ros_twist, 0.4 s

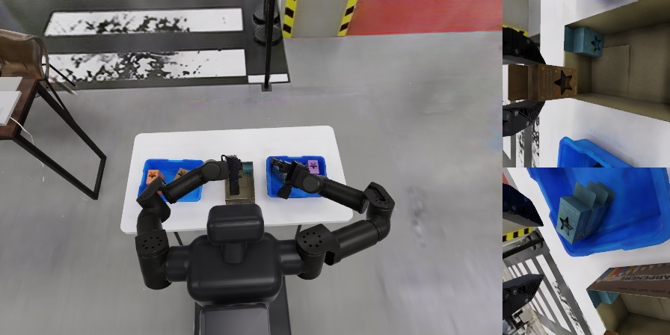R 523 -222 181, 69 20 -70, 15 90 41, 69. L 527 20 188, 57 8 -82, -9 100 4, 50. Camera -140 -38 1397, 46 -3 -89, -5 -100 1

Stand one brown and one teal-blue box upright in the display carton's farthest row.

right_twist: {linear: {x: -0.004, y: -0.024, z: 0.000}, angular: {x: 0.21, y: -0.01, z: -0.04}}
right_gripper: {position: 0.069}
left_twist: {linear: {x: 0.003, y: -0.021, z: -0.004}, angular: {x: 0.17, y: 0.10, z: -0.09}}
left_gripper: {position: 0.045}
